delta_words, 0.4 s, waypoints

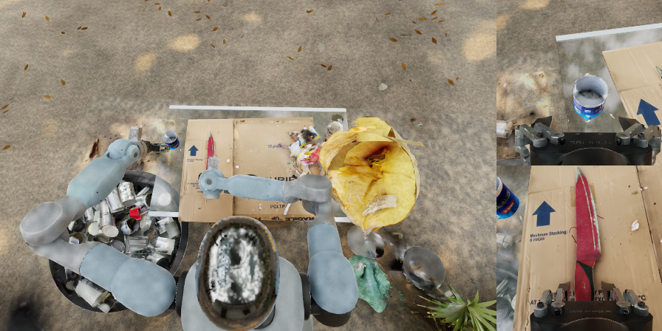R -205 1208 525, -20 88 43, 97 24 -2, 46. L -424 1144 664, 13 81 57, 98 0 -22, 98. Camera 1692, -2 90 44, 100 2 0

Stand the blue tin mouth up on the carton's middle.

R right 19 up 61 near 21 tipaway 0 L right 11 up 5 away 16 tipnear 1 cw 2 open 1
